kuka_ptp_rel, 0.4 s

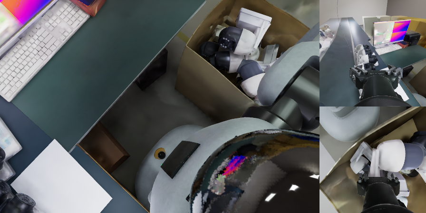R joints -81 12 -48 89 24 -19 4, -71 -522 -160, -11 -11 -99, 88 -47 -5, 58. L joints 141 -54 -112 -122 -52 34 52, 299 462 353, 76 -31 -57, -38 -93 0, 102. Camera 113 25 1047, 12 -14 -98, -76 -65 0

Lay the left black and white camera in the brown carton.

R: PTP_REL {A1 0.13, A2 0.76, A3 0.00, A4 -0.86, A5 -0.21, A6 0.06, A7 -0.20}
R: GRIP(35.4)
